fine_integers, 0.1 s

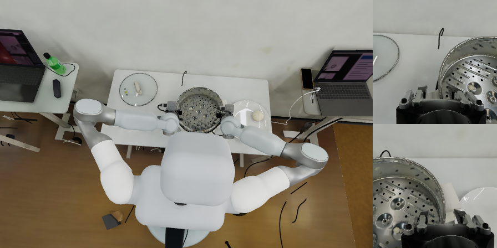R 508 -202 216, 63 -1 -78, 1 -100 2, 51. L 507 86 211, 63 0 -77, 1 -100 2, 45. Camera -18 -8 1359, 35 2 -94, 8 -100 1
50774,-20225,21646,29458,242,10465,5095,50670,8614,21144,29486,303,10520,4452

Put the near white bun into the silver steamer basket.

49965,-21551,24851,29463,516,10642,9035,51239,9462,24578,29417,450,10523,5654
